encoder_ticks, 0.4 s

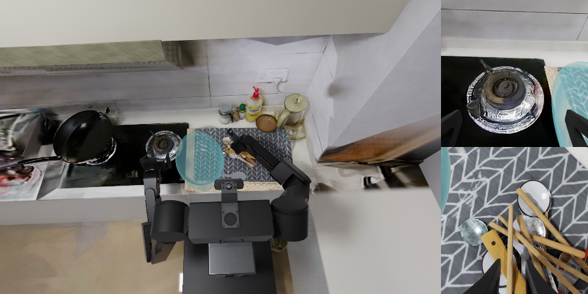R joints -38 21 51 -83 -41 1 64, 503 -55 80, 36 34 -87, 70 -72 1, 23. L joints -7 -18 18 118 26 -5 -46, 401 347 199, 93 1 -37, 2 -100 3, 100. Camera -171 23 1298, 48 0 -88, -3 -100 -2
1613,2291,2631,1108,1577,2063,2778,23,1969,1841,2248,3385,2340,1994,1522,100

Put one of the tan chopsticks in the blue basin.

1625,2285,2638,1119,1586,2065,2760,23,1969,1841,2248,3385,2340,1994,1522,99
